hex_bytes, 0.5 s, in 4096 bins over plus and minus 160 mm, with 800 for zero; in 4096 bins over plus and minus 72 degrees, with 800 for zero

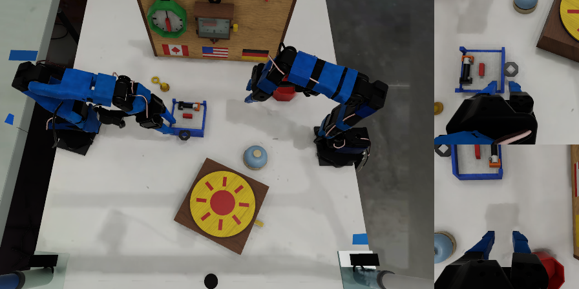R 77 521 338, -31 94 14, 13 -11 99, 22. L -111 566 266, 48 88 -2, -6 2 -100, 18. Camera 623, 0 93 37, 100 0 0

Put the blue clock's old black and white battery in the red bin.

800800800800800800CED79B81E8F97FF80A809E28
